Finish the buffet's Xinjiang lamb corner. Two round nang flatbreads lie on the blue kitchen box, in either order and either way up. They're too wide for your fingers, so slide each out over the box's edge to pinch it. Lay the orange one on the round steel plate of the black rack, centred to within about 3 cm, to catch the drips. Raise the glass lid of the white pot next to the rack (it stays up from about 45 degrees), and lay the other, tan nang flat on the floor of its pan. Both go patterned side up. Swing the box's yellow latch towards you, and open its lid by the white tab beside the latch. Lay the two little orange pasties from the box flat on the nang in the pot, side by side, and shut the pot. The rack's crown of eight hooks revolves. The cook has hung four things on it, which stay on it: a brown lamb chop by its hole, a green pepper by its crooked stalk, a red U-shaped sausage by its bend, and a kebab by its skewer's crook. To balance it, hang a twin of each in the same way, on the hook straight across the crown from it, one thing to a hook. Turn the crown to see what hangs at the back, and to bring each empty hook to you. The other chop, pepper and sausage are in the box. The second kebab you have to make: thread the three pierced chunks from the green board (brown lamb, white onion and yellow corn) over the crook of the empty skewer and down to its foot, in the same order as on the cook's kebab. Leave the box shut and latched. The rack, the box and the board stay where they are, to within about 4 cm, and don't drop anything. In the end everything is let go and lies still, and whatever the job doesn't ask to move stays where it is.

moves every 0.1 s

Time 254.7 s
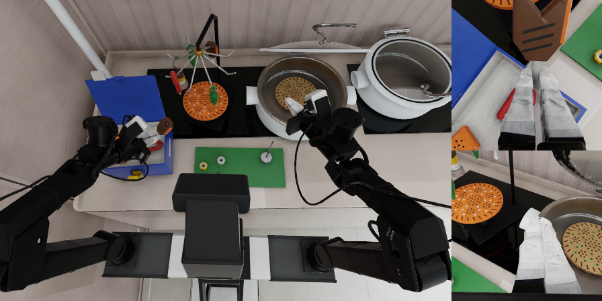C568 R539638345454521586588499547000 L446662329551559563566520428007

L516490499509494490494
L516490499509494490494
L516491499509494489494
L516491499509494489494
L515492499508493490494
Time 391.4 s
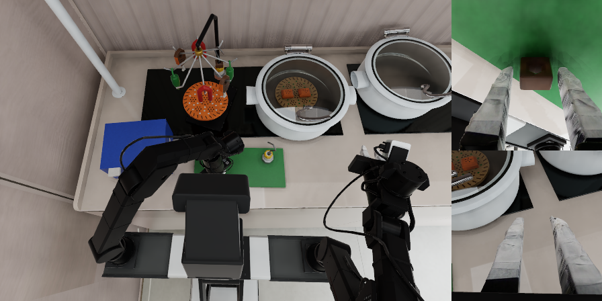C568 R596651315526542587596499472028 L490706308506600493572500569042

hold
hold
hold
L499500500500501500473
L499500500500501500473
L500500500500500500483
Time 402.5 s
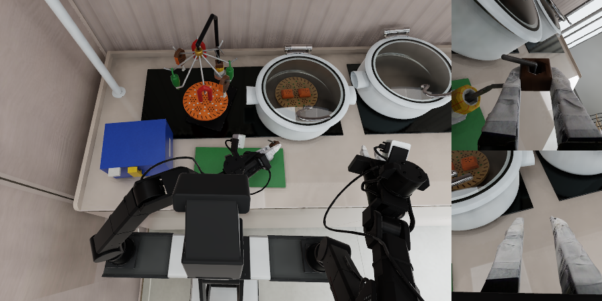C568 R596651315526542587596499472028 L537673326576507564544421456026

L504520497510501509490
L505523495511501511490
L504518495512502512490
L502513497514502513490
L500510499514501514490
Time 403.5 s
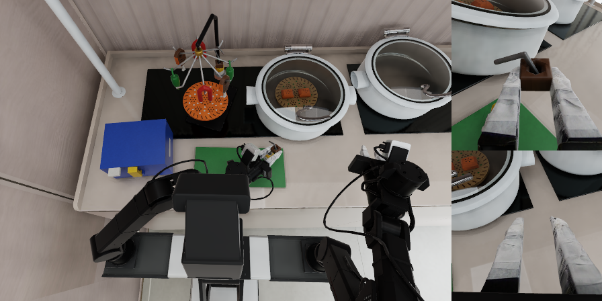C568 R596651315526542587596499472028 L539680324576505565564475427026

L499510500513501514490
L498509501513501514490
L498509501513501514490
L498509502514501514490
L497510503514501514490
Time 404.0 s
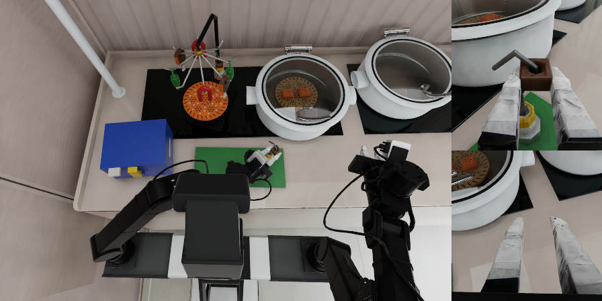C568 R596651315526542587596499472028 L538681324576505564564511424026

L496511503513501514490
L495513504513501513490
L495515505513501513490
L494519506506500508490
L493520507499499503490
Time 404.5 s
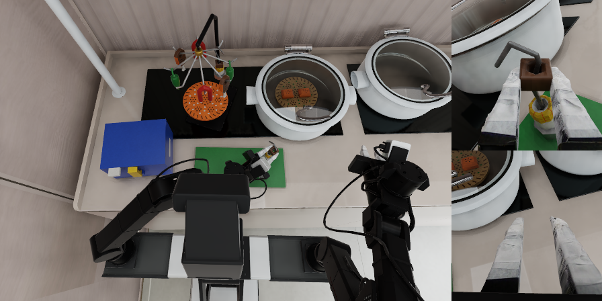C568 R596651315526542587596499472028 L537685326576506564559535427026

L494517505
L496515504495499500490
L497514502491499499490
L497515502489499500490
L497511502492499500490
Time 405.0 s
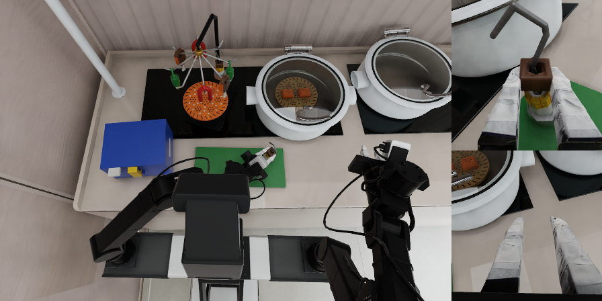C568 R596651315526542587596499472028 L536691326576512564560526424026

L498508503489498498490
L498507502484497495490
L498504502483497494490
L499500503483496494490
L499498503490497497490
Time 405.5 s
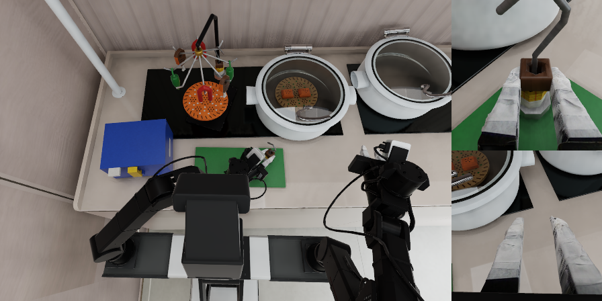C568 R596651315526542587596499472028 L536694326574524563564500423026

L499497502
L499499502
hold
hold
hold
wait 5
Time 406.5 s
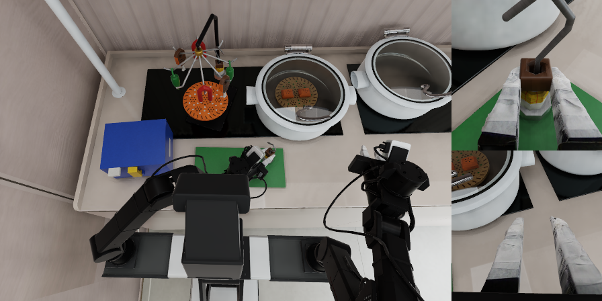C568 R596651315526542587596499472028 L536693327574524563565499424026

L500500499500500500518
L500500500500500500518
L500501499500501500513
hold
hold
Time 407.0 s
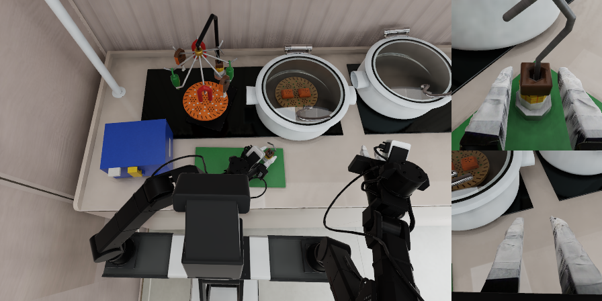C568 R596651315526542587596499472028 L536693327574524563565499424042

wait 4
L500493501502496499500
L501486501504492498500
L502488499503495498500
L505492495
L502497497
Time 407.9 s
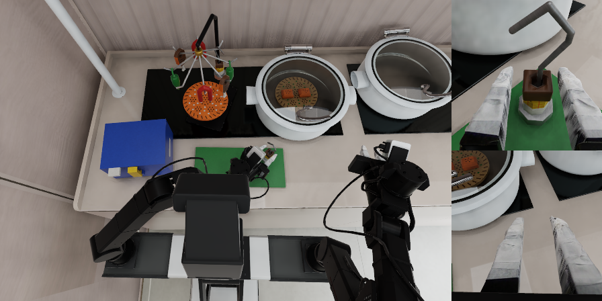C568 R596651315526542587596499472028 L535691328570522568570500428042

L501497499
L502498498
L501498499
L501499499
hold
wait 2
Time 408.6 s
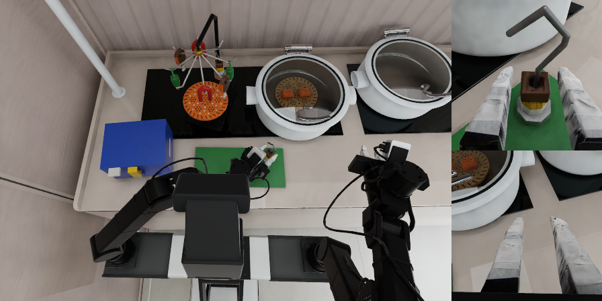C568 R596651315526542587596499472028 L535690327570521568569500428042

L500499500500500500460
L500500500500500500460
L500499500500500500472
L500500500500500500492
hold
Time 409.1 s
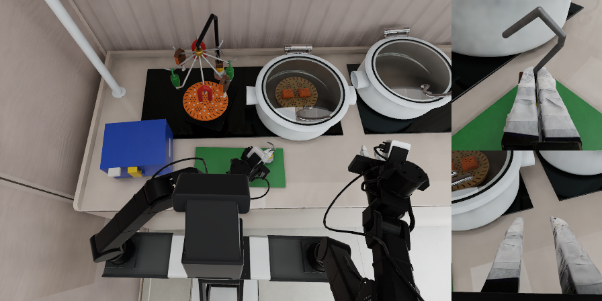C568 R596651315526542587596499472028 L536690327570521568569500428004

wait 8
L500491500
L500481500
L494473501
L488467502501498497497
L476468504501497497497
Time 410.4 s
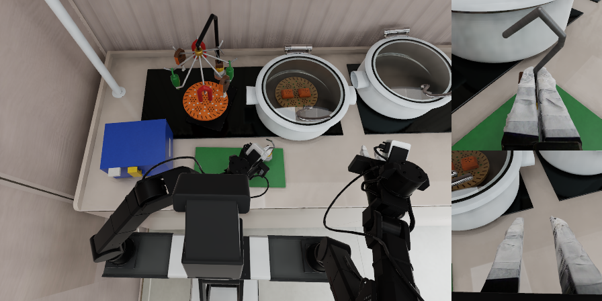C568 R596651315526542587596499472028 L533683327570522568570501429004

L467472506501496498497
L465476508501496498497
L465474508501496497497
L463474508502495497497
L462473508502495497497
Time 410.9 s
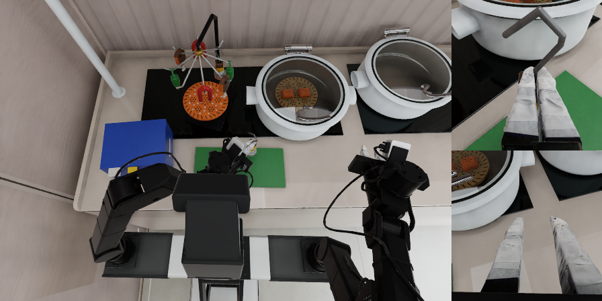C568 R596651315526542587596499472028 L518676330565522573574501433004

L461473508501496498497
L461473508501496498497
L460473508502495497497
L461474507502495497497
L461474507501496498497
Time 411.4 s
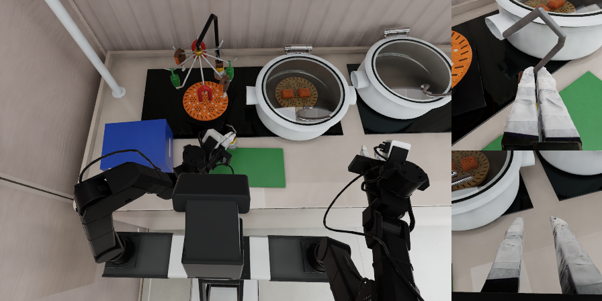C568 R596651315526542587596499472028 L501668333561521577578501438004

L460474507501496498497
L459473507502495497497
L459473507502495497497
L460475507502495498497
L459474507502495498497
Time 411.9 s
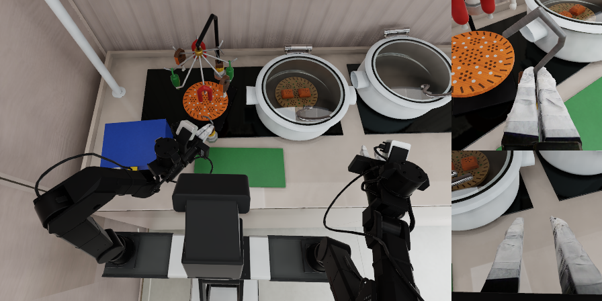C568 R596651315526542587596499472028 L484660336556521580582501442004

L459475506502495498497
L459475506503494498497
L459474506503495498497
L459475506502495498497
L459476507502494498497
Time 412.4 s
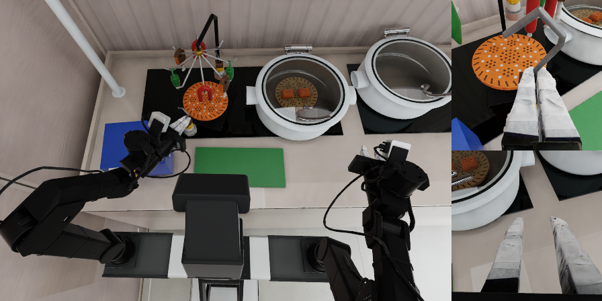C568 R596651315526542587596499472028 L468652339551521583585500447004

L472482504502496498497
L477483505503496498497
L479484506502497499497
L484487505502497499497
L489488508502498499497
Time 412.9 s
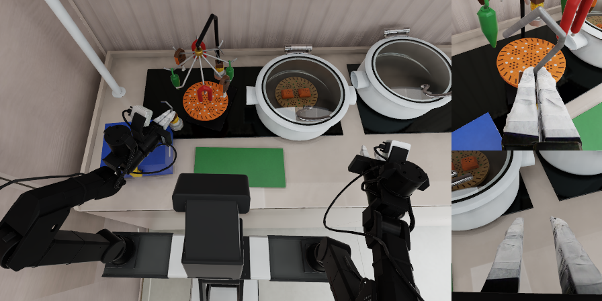C568 R596651315526542587596499472028 L459648341548519586587500451004

L493491510
L497494513
L500497513
L503501511
L504502510
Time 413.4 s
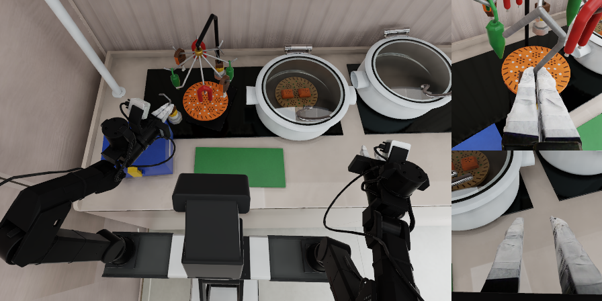C568 R596651315526542587596499472028 L458645345548518586588500452004

L504502509
L504501509
L503500509
L502500506
L501500504
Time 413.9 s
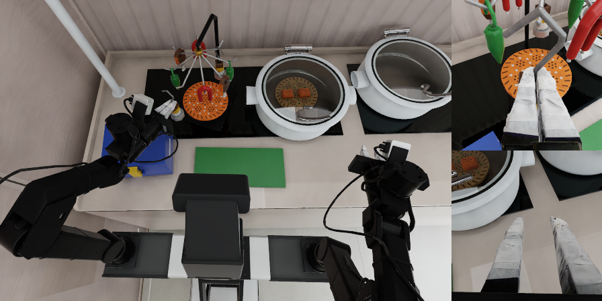C568 R596651315526542587596499472028 L460646348548518586588500452004

L500500502
hold
hold
L504501508
L508502514
L510505517
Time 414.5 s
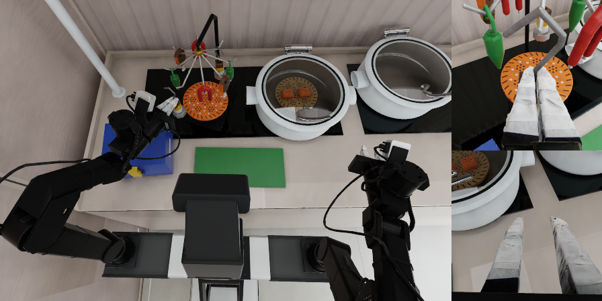C568 R596651315526542587596499472028 L461645351548517586588500452004

L511508516
L510510514
L510511513
L509511511
L508510509
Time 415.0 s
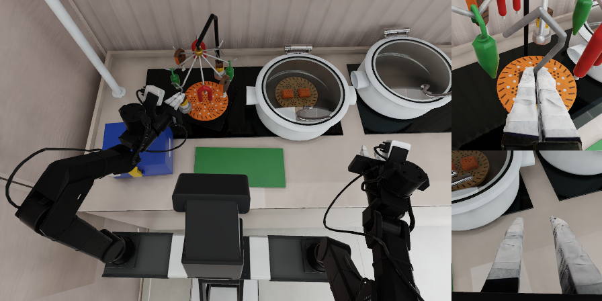C568 R596651315526542587596499472028 L465649357548518586587500451004

L507509507
L505507505
L504506503
L503506502
L503508502
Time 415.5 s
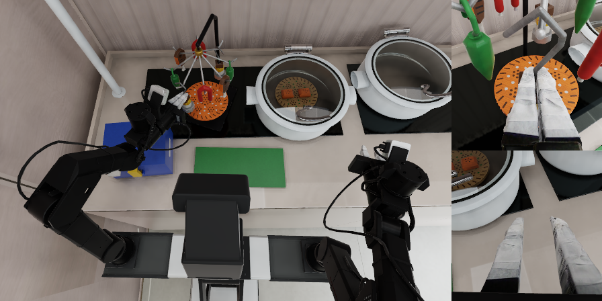C568 R596651315526542587596499472028 L467651359548517586587500451004

L502509501
L502507500
L501505499
L501502499
hold
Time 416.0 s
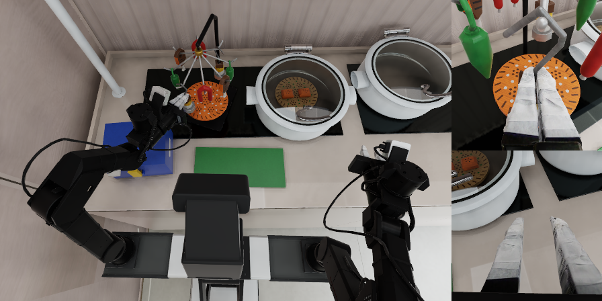C568 R596651315526542587596499472028 L467653359548518586587500451004

hold
L501501499
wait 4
L500500500500499500517
L500500500500499500517
L500501499500500500513
L500502499
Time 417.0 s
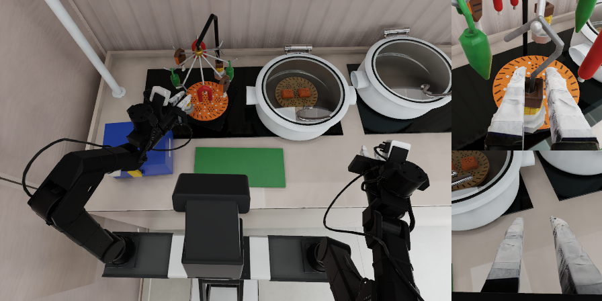C568 R596651315526542587596499472028 L467653359547517586588500452020

L499502500
hold
hold
hold
hold
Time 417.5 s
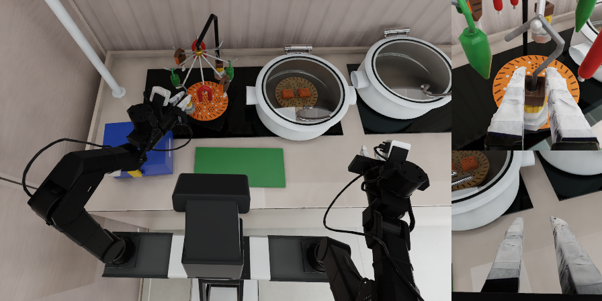C568 R596651315526542587596499472028 L467653359547517586588500452020

L494499489
L488498479
L484494472
L483489470
L482489469
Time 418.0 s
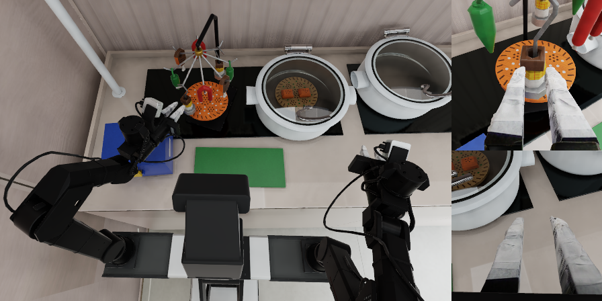C568 R596651315526542587596499472028 L462654349547520586588500452020

L483489471
L485491475
L488491479
L490493483
L492494486
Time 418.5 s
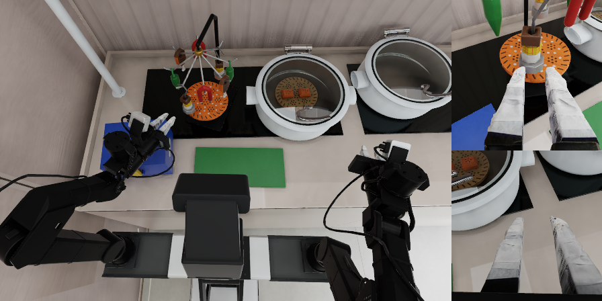C568 R596651315526542587596499472028 L456652339547519586588500452020

L494496489
L495496491
L496497492
L496497492
L496498492
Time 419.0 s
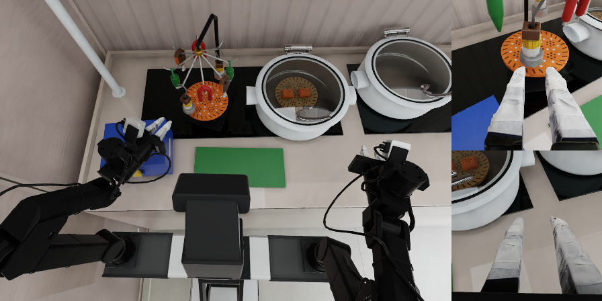C568 R596651315526542587596499472028 L454652336547518586588500452020

L496498493
L497497495
L499498498
hold
hold
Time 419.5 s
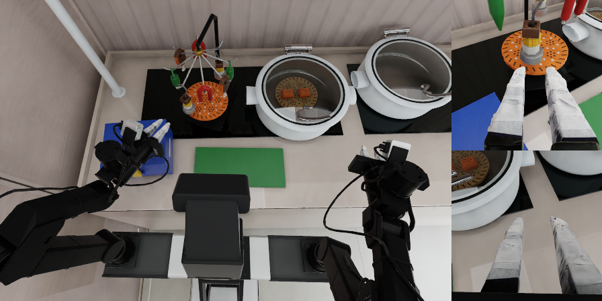C568 R596651315526542587596499472028 L453651334547517586588500452020

hold
hold
hold
hold
hold
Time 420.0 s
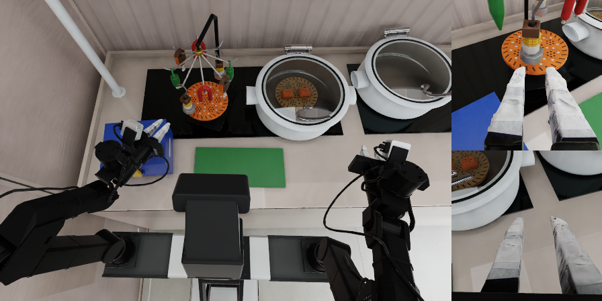C568 R596651315526542587596499472028 L453651334547517586588500452020

hold
hold
hold
hold
hold
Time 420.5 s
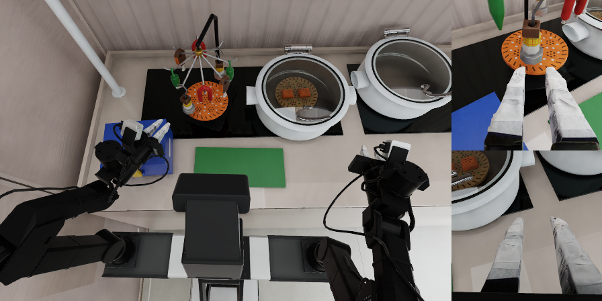C568 R596651315526542587596499472028 L453651334547517586588500452020

done
